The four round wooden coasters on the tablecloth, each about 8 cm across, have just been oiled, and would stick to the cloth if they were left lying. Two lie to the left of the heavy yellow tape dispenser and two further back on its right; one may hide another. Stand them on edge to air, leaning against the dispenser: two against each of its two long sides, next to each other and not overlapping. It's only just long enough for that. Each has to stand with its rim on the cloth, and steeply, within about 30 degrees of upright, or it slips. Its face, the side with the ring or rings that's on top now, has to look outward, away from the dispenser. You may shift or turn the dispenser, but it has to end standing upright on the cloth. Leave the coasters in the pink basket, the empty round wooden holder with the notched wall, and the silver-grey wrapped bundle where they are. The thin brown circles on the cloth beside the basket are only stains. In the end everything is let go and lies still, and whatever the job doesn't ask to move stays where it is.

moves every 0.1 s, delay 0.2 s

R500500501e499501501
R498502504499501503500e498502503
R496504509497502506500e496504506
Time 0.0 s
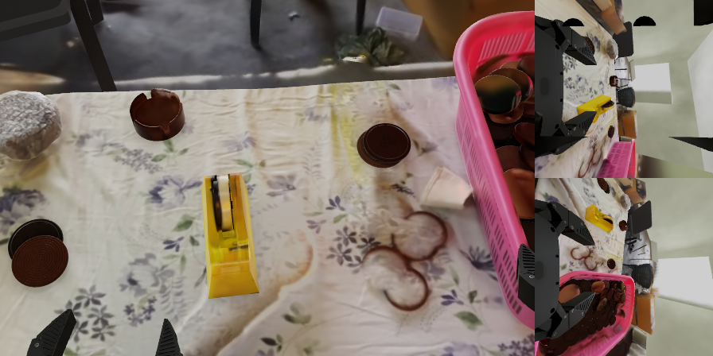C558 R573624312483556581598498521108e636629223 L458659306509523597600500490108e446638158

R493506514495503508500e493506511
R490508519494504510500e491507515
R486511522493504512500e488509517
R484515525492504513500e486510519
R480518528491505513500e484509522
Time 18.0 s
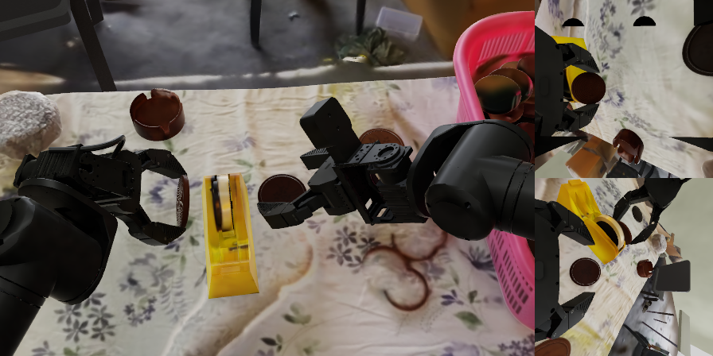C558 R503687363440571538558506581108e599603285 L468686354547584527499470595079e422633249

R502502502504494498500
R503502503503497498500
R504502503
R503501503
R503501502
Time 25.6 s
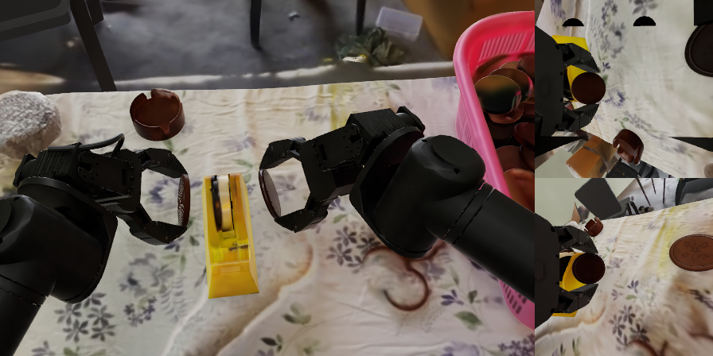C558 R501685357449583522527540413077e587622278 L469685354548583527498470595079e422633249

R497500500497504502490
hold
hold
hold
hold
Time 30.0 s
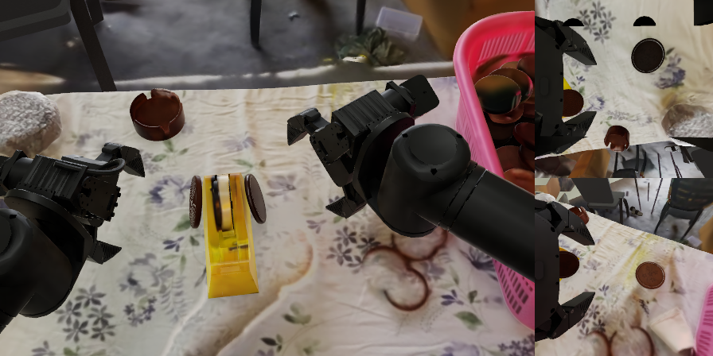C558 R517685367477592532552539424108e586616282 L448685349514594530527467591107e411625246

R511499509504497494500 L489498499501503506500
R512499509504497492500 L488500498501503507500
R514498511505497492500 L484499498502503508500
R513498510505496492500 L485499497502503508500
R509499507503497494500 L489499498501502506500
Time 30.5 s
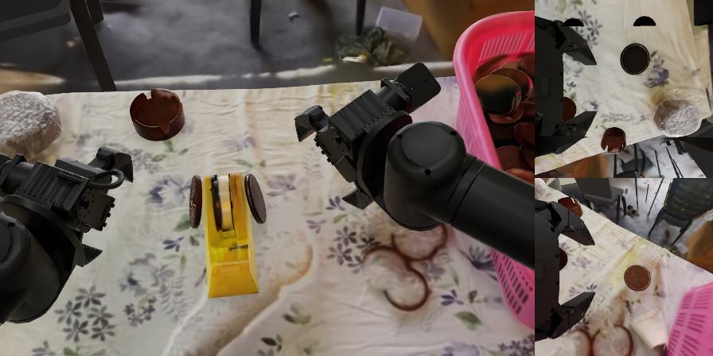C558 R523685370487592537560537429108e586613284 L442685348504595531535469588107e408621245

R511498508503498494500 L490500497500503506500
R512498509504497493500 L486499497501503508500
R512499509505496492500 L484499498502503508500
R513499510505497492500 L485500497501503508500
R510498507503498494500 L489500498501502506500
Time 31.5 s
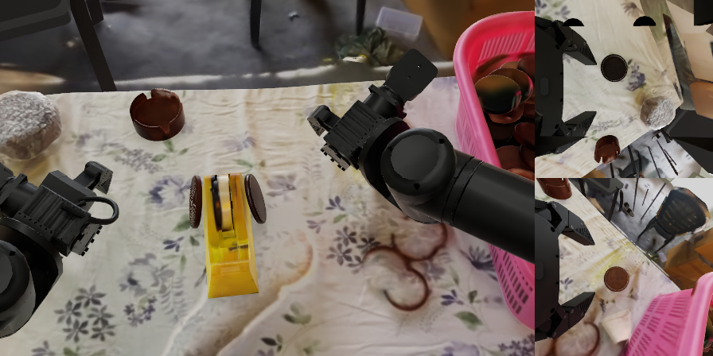C558 R534686378504588548575529441108e586610285 L429686346484592537551476583107e403617242

R509499507503497494500 L490501497500503506500
R512499509504497493500 L486501497501503507500
R513498510505497492500 L485501497501503508500
R511499508504497493500 L486501497501503508500
R509499507503497494500 L490501497501502506500
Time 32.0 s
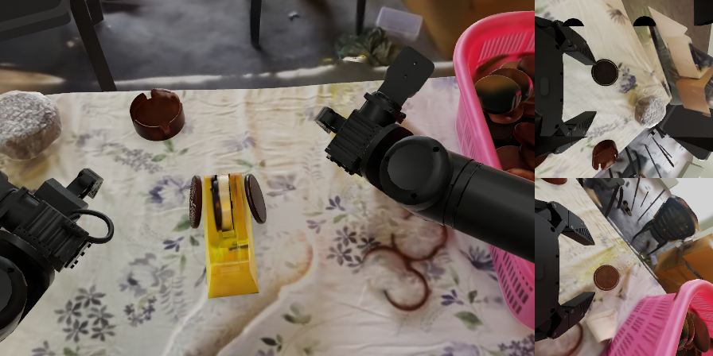C558 R539686381512583554582523447108e586609285 L423686345474588540558481579107e402616240

R508499507503497494500 L490501497501502505500
R507499507503497494500 L490502497501502505500
R506499506503498495500 L490502497501502506500
R506498506503498495500 L492502497500502505500
R506499506503498495500 L493502497500502504500
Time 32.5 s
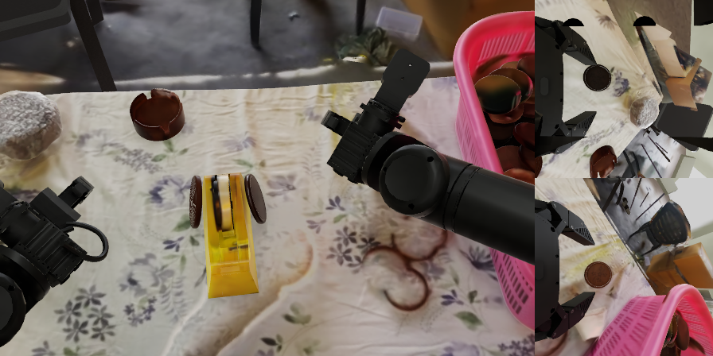C558 R544687384518579559586517452108e585609285 L417686344467584543563485576107e400615238

R505499505503498496500 L492501498501502505500
R504499504503498497500 L493501498501502504500
R503499504502499497500 L495502498500501502500
R504499503502498496500 L494501499500501503500
R504499503502498496500 L495501499500501505500
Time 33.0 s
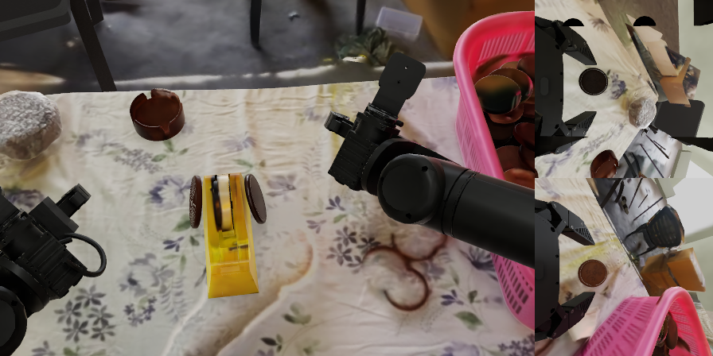C558 R546687386521575563589513455108e584610285 L414687344462581546566489574107e400615237

R503500503502498496500 L495501498500501505500
R503499503502498496500 L496502498500502504500
R502499503502498496500 L496502498501502503500
R502499503502498497500 L495502498501501503500
R502499503503498497500 L495501498500501504500
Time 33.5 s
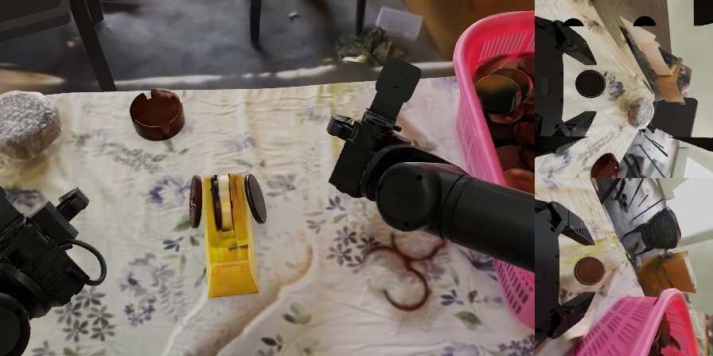C558 R548687387524572566590508458108e584610285 L412687343458577548569493572107e400615237

R503499503503498496500 L495501499500501504500
R503501502502498496500 L495501499500501504500
R502501502502498496500 L496501499501501504500
R503501502502498496500 L496502498501502505500
R503501502502498495500 L496503498500502505500
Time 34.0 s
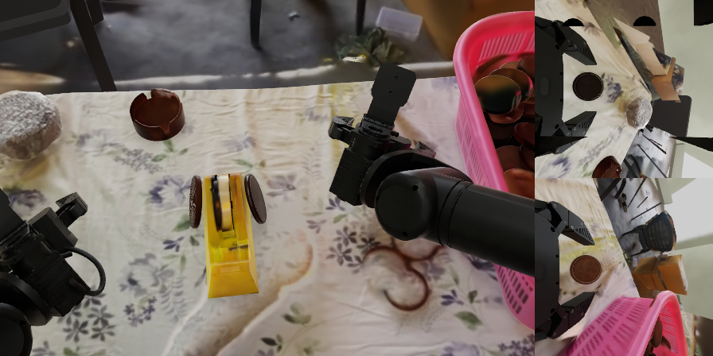C558 R549687389526568569592504461108e583610285 L410687343455574549571496571107e399615236

R502501501502499497500 L497502498
L498500499
hold
hold
hold
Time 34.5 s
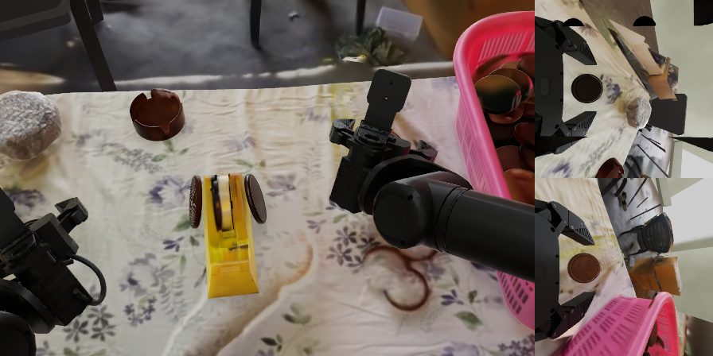C558 R551688389528564571593501463108e582611285 L409688343452571551573500569107e400616236

R499505500500500500495 L499506500500500500495
R499511500500500500495 L499512501500500500495
R500512499500500499495 L500513501500500500495
R501511499500500499492 L501511501500500500492
R500510500500500500494 L500510501500500500493
R500508500 L500509500500500500495
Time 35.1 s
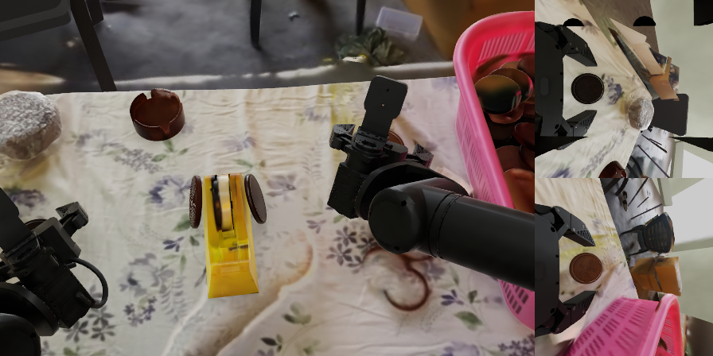C558 R550691389528564571593500463103e580613284 L409691343451571551573500569103e401617236

R500506500 L500507500
R500503500500500500467 L501504500500500500467
R501501500500500500467 L501502500500500500468
R501500500500500500473 L500500500500500500473
R500502499499500500484 L501501499500500499483
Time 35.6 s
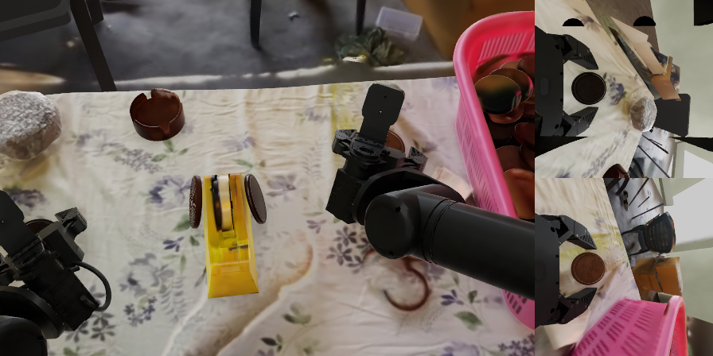C558 R550694389528564572593500464088e578615283 L409694343451571551573500569087e402619237

R500502499500500500484 L500500499500500499483
R501502499500500500484 L500501499500500500483
R500496499 L500495499
R500490499 L500490499
R499485500499501501490 L500485500500499499490
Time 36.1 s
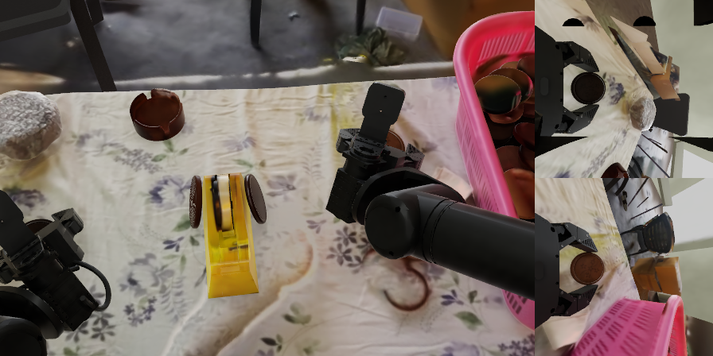C558 R550693389528564572593500464082e579614283 L409694343451571552573500569082e401618237

R499481501499501502490 L501483501500498498490
R498480501500501503490 L502483502500499497490
R499486501 L502488501
R495490498499503504490 L504491500500498496490
R492491493497505506490 L510494498498497493490
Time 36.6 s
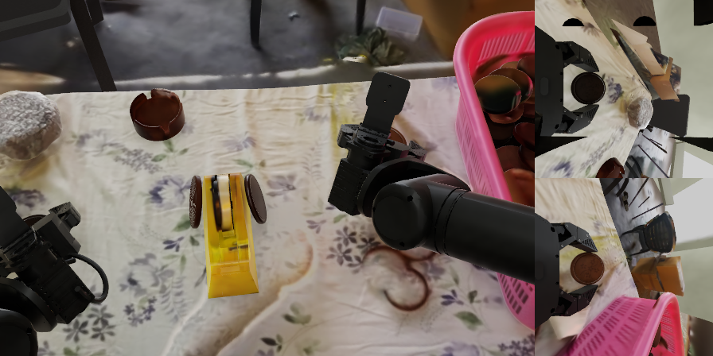C558 R550688388527566570593501463082e583611285 L410688343453572550572499570082e400616236

R490489493497505508490 L511492500499496492490
R492490494498504507490 L509492501500497493490
R493493494498504506490 L510495499499497494490
R492495492497504506490 L511496498499497494490
R491495491497504507490 L513496500499497493490
